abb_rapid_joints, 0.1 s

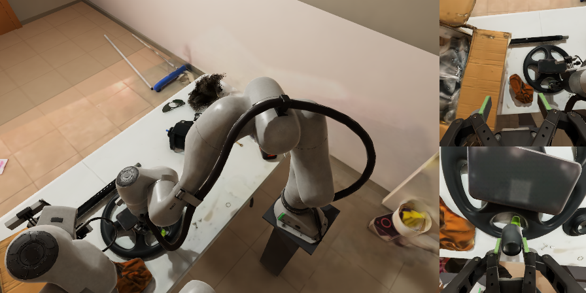R joints 40 19 11 -123 -2 140 45, 350 133 104, -5 0 -100, 16 -99 -1, 43. L joints 6 -62 5 -161 1 126 11, 347 364 396, 46 2 -89, 0 -100 -2, 90. Camera -98 266 1125, 40 -45 -80, -75 -66 0
T_ROB_R: MoveAbsJ [39.9,19.1,10.7,-122.9,-1.9,139.8,44.6], vmax, fine, tool0;
T_ROB_R: g_MoveTo 43.0;
T_ROB_L: MoveAbsJ [6.1,-62.2,5.3,-160.9,1.3,126.2,11.4], vmax, fine, tool0;
T_ROB_L: g_MoveTo 90.4;

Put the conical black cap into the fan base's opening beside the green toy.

T_ROB_R: MoveAbsJ [40.3,20.0,10.7,-121.5,-2.4,139.2,45.4], vmax, fine, tool0;
T_ROB_R: g_MoveTo 3.6;
